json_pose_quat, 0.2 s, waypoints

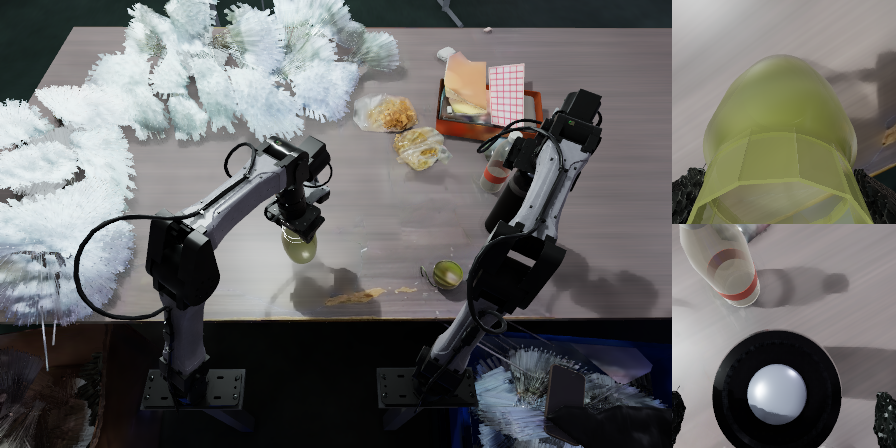R 397 -493 243, 44 -27 -86, -52 -86 0, 93. L 309 33 141, 2 -1 -100, -58 -82 0, 71. Camera -171 -45 912, 54 -1 -84, -1 -100 1
{"right": {"position": [0.397, -0.493, 0.243], "rotation": [0.073, 0.928, -0.258, 0.258], "gripper": 0.093}, "left": {"position": [0.309, 0.033, 0.141], "rotation": [0.005, 0.953, -0.302, 0.010], "gripper": 0.071}}

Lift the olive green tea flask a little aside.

{"right": {"position": [0.339, -0.453, 0.252], "rotation": [0.059, 0.939, -0.255, 0.222], "gripper": 0.094}, "left": {"position": [0.327, 0.094, 0.146], "rotation": [0.000, 0.967, -0.256, -0.008], "gripper": 0.031}}
